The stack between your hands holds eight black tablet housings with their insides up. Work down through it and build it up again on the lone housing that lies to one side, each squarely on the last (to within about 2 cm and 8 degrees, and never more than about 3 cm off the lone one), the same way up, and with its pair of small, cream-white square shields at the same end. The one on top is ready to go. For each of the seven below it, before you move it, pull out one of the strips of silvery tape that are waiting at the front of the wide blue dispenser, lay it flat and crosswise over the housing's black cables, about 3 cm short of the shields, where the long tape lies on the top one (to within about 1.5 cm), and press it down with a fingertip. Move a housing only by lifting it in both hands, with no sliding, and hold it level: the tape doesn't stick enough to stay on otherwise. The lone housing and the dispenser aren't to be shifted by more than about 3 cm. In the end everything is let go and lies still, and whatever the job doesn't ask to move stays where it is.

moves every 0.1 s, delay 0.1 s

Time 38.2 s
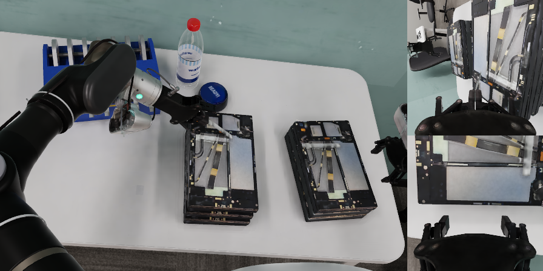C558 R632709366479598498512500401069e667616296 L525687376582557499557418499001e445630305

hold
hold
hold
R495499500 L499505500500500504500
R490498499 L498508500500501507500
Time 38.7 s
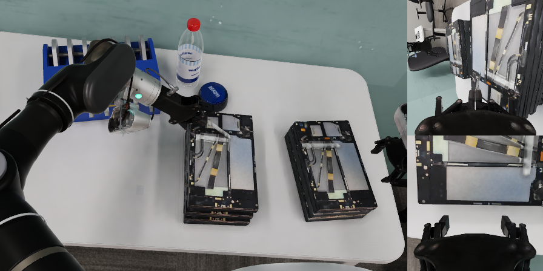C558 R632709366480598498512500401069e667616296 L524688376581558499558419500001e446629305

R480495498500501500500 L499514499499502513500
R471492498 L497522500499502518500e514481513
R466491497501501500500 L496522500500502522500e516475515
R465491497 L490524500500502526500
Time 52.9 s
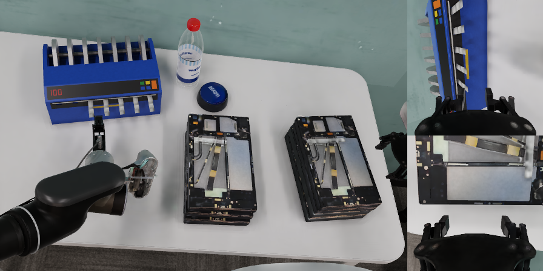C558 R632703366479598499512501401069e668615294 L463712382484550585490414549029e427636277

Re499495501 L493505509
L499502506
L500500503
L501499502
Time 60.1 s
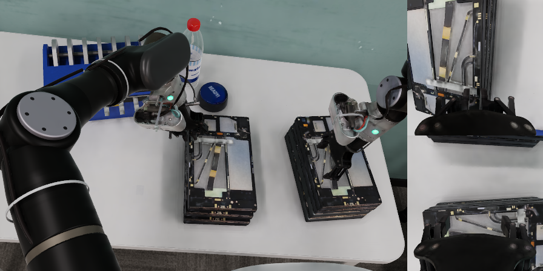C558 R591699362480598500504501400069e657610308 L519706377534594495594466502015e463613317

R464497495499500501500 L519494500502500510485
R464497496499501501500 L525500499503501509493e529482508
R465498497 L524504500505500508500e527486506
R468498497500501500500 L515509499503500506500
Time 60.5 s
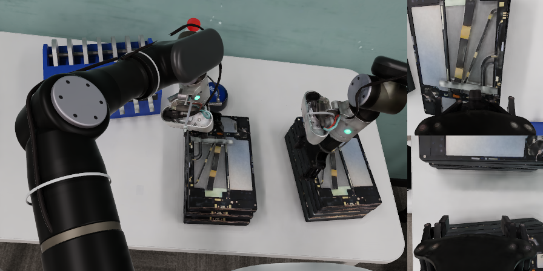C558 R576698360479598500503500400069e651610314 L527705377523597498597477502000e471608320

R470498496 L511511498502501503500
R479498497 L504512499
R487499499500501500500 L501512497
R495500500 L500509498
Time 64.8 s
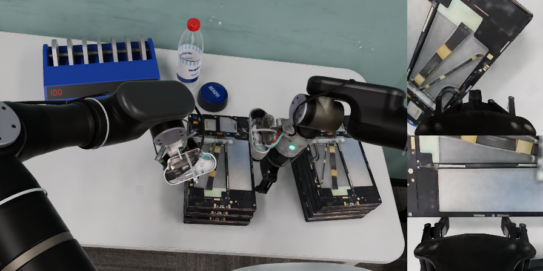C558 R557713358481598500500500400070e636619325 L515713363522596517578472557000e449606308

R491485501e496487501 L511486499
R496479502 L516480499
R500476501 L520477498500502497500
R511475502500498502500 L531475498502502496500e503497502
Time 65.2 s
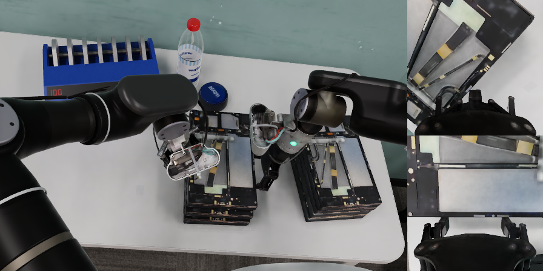C558 R557708358481598500499500400070e636615324 L515708364521596517577473558000e449604308

R520476503500497502500 L539476498502501495500e507499505
R531481503501497502500 L551481498503501494500
R538485503502497502500 L558485497504501494500
R544491501501497502500 L563490496503501493500
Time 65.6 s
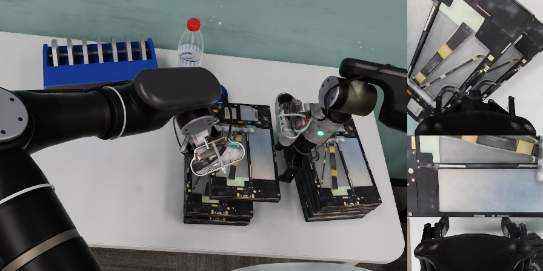C558 R570701360481598500501500400070e644610319 L528701365524595521575468558000e453603311

R545494502501497502500 L565494496504501492500
R546497502501497502500 L566497497504501493500
R546498502501497502500 L566497497504501493500e532519516
R546498502 L566497498504500493500e533521514
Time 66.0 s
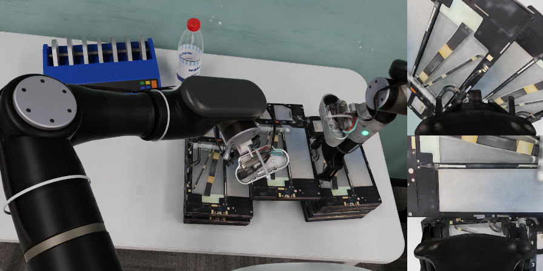C558 R592701362481598501505501400070e656608308 L550701366529592527572460557000e465606317

R545498502500498502500 L565497497504500492500
R544498502501497502500e518511477 L564497497504501493500
R543499503501497502500e517513478 L563496497504501493500
R534499502500498502500 L553496498504500494500
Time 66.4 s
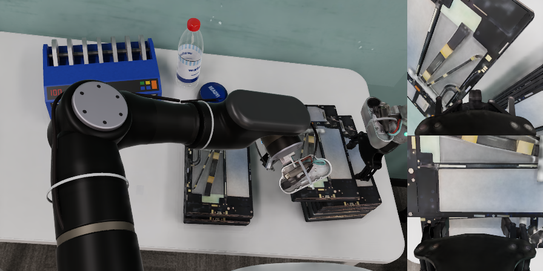C558 R616702364481598501508502400070e665611298 L574702367534588534568452556000e479614322

R526498502 L546495498504500494500
R515498501 L535495498502501495500e517515501
R507497501501498502500 L526494497501502496500e510514500
R499496500501498502500 L518495496500502497500
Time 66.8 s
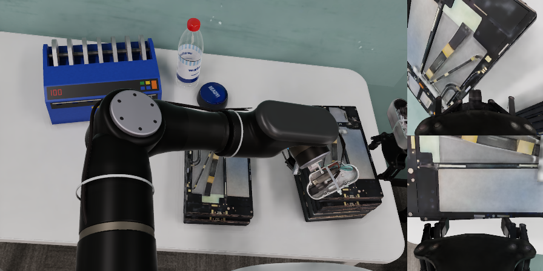C558 R626703365481598501508502400070e667613294 L584702368536585537565448555000e488618324

R494496499 L513494496501502497500
R492496499 L511494496501502497500
R491497499 L510494496501502497500
R491497499 L510494496
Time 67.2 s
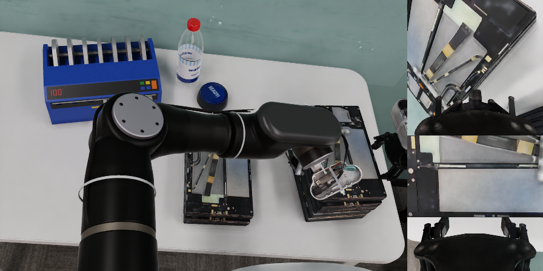C558 R628703365481598501508503400070e668613294 L586702368537585537565447555000e488620324

R491496499 L510495496
R491496499 L510495496
R491497499 L510495496
R491497499 L510495496
R491496499 L510495496
R491496499 L510495496
R491496500 L510494496
R491496500 L510494496
R492500500500497502500 L511498495500501498500
R493503500500497502500 L512501494
R494508499500497502500 L513506494500500498500
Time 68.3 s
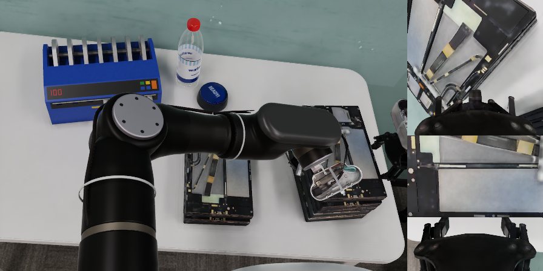C558 R628703365481598501509503400070e668613294 L586703368537585538564447555000e489620324

R494511499500496502500 L513509494
R493509499500497502500 L512507494
R492506499 L510504496e502514499
R495501500 L508501497e498513499
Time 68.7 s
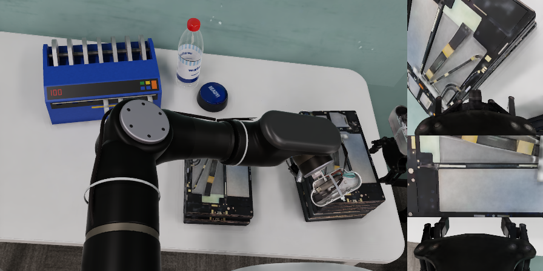C558 R629708365481598501511503401070e668614295 L587707367536585538564448556000e490623323

R498500500 L506501495
R502500500 L501502495
R506499500 L496502495
R508499500 L494502495
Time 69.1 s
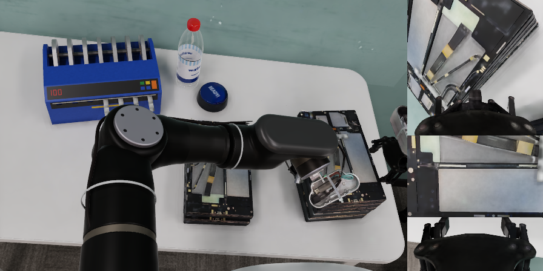C558 R630708366479598501513503401070e668614295 L587708366539584538563446555000e488626323

R508499500 L494502498
R504500500 L497501499
R502500500 Le498506499
Le499506499
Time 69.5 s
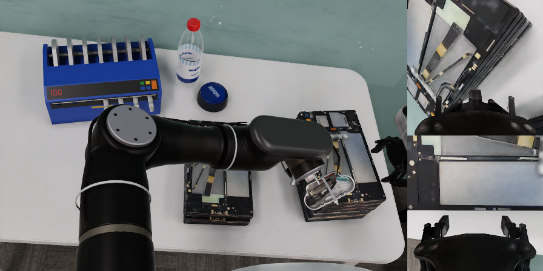C558 R631708366479598501512503401070e668614294 L585708366539584538564446555000e486626323

L501501498
hold
hold
R501496500 L494497499500499500500
R501493500 L487495500
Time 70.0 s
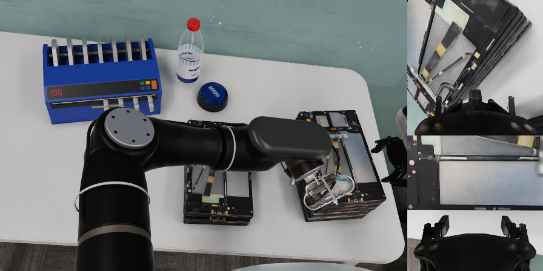C558 R632708366479598500512503401070e668614294 L585708365539584538563446555000e483627322

R500486501 L469490503502497499500
R499480501 L455487506503495499500
R499479502 L443488508504493499500
R499481502 L437489510505491498500
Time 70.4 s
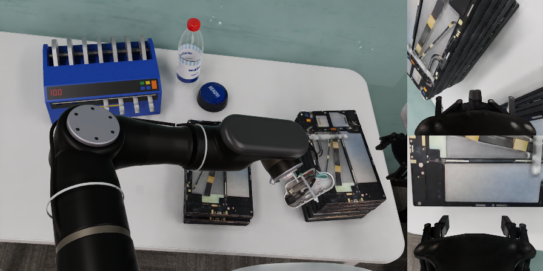C558 R632702366479598500513503401070e668613293 L570705366537583542559444558000e472625320

R499488501 L433493510505489498530e445501477
R499493501 L433495509505488498530e448504473
R500497500 L434499507505487497523
L434499509506486497506
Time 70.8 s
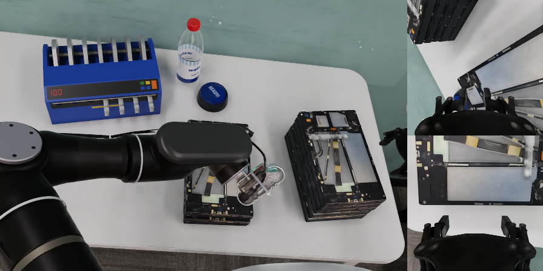C558 R632698366479598500513503401070e669612292 L542701371532577555547437561027e451624310

L433502508505485498500
L432502509506485498500
L433506510507483497500
L433511510508480496500
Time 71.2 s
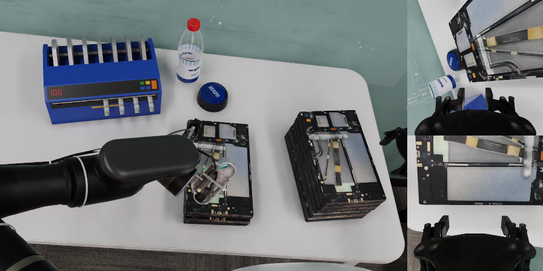C558 R632698366479598500513503401070e669612292 L514701375521570569531429563030e436625296

L434517509509477496500e484522471
L434521510510475495500e490528475
L438523511510476495500
L440522512509477496500
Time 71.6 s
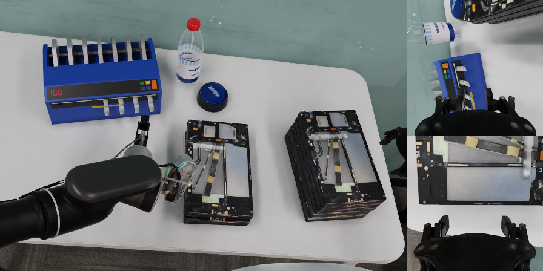C558 R632698366479598501513503401070e669612292 L488706379500557582505418557030e430632285

L456517513506483498500
L470514515503489499500
L486507513502495499500
L493504509
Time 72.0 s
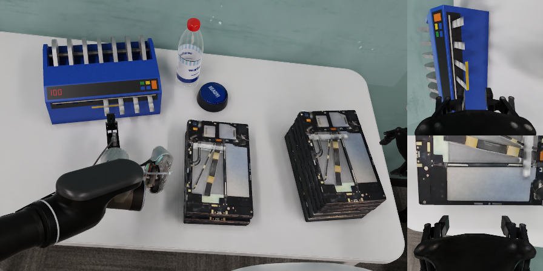C558 R632698366479598501513503401070e669612292 L470713385483550585490414549030e431640282

L499502504
L500501502
hold
hold
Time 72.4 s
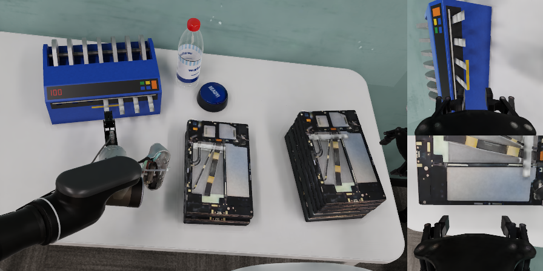C558 R632698366479598501513503401070e669612292 L470713386483550585490413549030e432641283

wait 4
L499500503
L498500506
L497499513
L497498520
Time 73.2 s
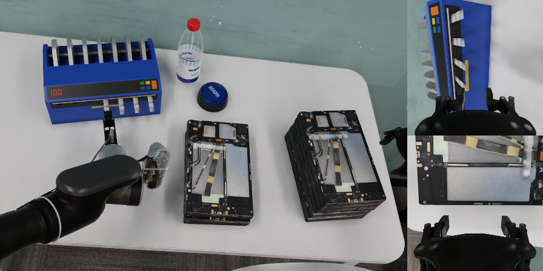C558 R632698366479598501513503401070e669612292 L470714388483551584490414550030e433641284

L496497521
L496497518
L497497512500500500471
L499497507500500500471
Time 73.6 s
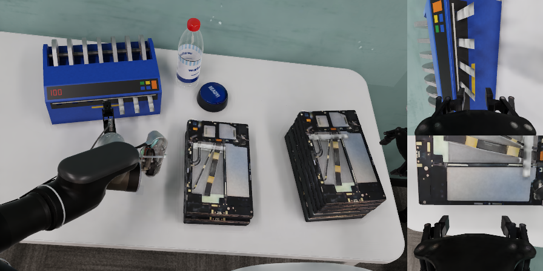C558 R632698366479598501513503401070e669612292 L468714395483551585490414550018e434641287

L499498503501500500483
L500499502
L500499500
hold
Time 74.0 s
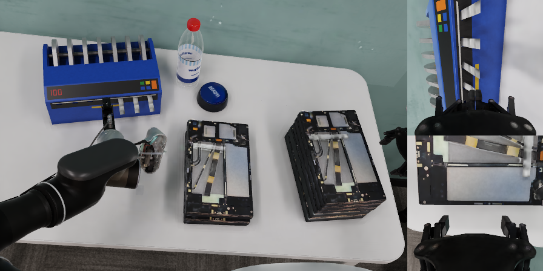C558 R632698366479598501513503401070e669612292 L468713396483550585490413549001e434641287

L502500494
L502500488
L504500476
L506499467
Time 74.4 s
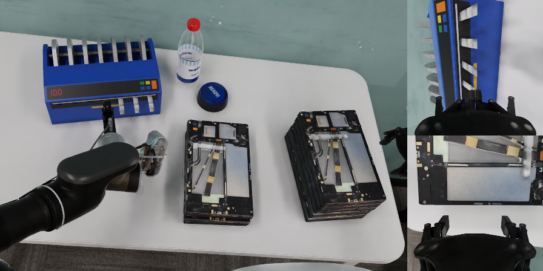C558 R632698366479598501513503401070e669612292 L469713392483550585490413548001e433641285

L510499461499503500500
L512496459499505500500
L516491470499514500500
L520486481498522501500e483478476
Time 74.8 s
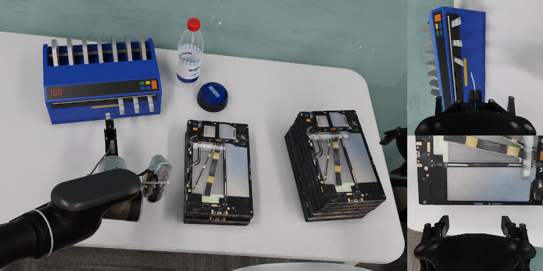C558 R632698366479598501513503401070e669612292 L475711376492551586495414550001e428636277

L518478494499527502500e484474476
L520474503499532501500
L518472507500533501500
L515472509500532502500
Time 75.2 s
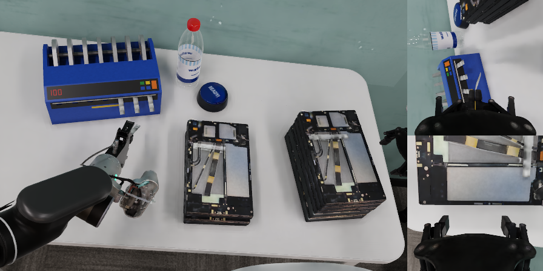C558 R632698366479598501513503401070e669612292 L485704375527553581517415550001e423628270

L518475509500532502500
L520476510501532502500
L530486507501532502500
L537493505500532501500
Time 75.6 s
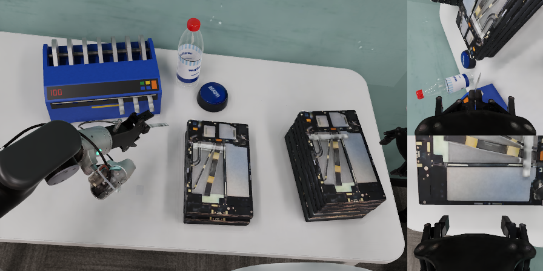C558 R632698366479598501513503401070e669612292 L497695376564555553544417534001e426626276

L543499502499532501500
L544502503500532502500e534515551
L543503502500530502500e540514550
L540502503499527500500
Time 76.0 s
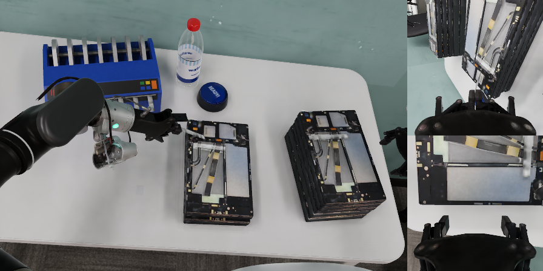C558 R632698366479598501513503401070e669612292 L516696375581557516556418510001e436629294

L527502503499519501500
L516501505500510501500
L504501503500504501500
L501500502e505495505
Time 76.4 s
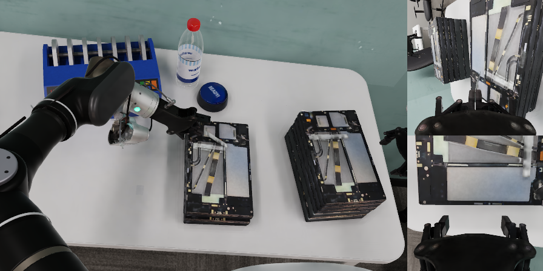C558 R632698366479598501513503401070e669612292 L525697376582557499557418499001e447631306

L499499502
hold
hold
hold
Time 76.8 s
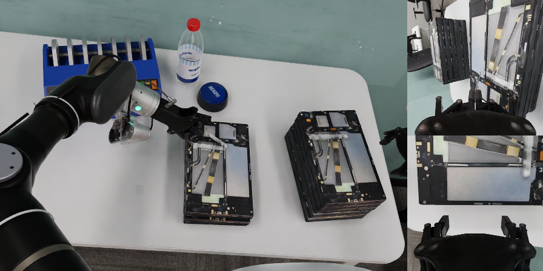C558 R632698366479598501513503401070e669612292 L525697376582558499558418500001e448630307

R495500500 L499503501500500503500
R490500499 L498507501500501506500
R479500498500501500500 L497515500500501513500
R470500497 L495522500501501519500
R465500496499501500500 L497521498501502521500e511483511
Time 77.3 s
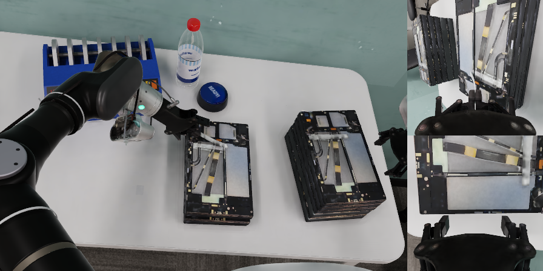C558 R626698365480598501511503401070e668612293 L523702377572569499569428500001e450628309

R464501495 L496521499501501523500e516480513
R464501495499501501500 L494518499501501524500
R464501495 L495515498501501521500
R464501495499501500500 L498508499501502513516
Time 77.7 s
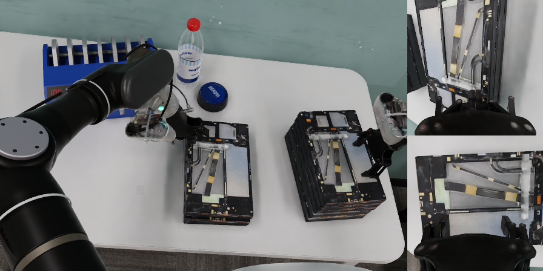C558 R612698363479598500508502400070e666611297 L520711376546589498589454500001e455623313

R464501494499501500500 L499504499500501506516
R464501494500501500500 L497501500500500503512e506487504
R464501495500502500500 L495499500e504485503
R464501494 L495495501501500505500
